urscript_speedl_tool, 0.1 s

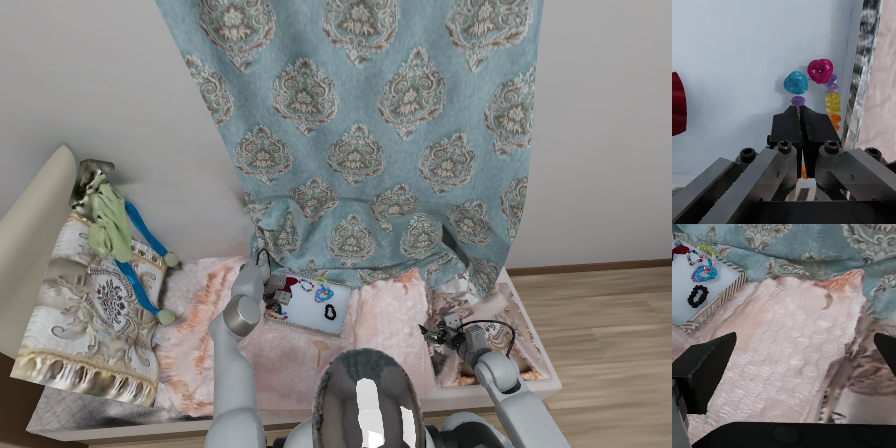R 322 1070 506, -31 58 76, 93 2 37, 98. L -242 1314 654, 19 98 -9, -16 -6 -99, 5. Camera 1345, 0 75 66, 100 0 0

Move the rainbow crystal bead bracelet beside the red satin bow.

speedl(in_tool([0.000, 0.000, 0.000, 0.00, 0.00, 0.00]), a=5) # right
rq_move(0) # right
speedl(in_tool([0.019, -0.004, 0.005, 0.01, 0.05, -0.07]), a=5) # left
rq_move(209) # left
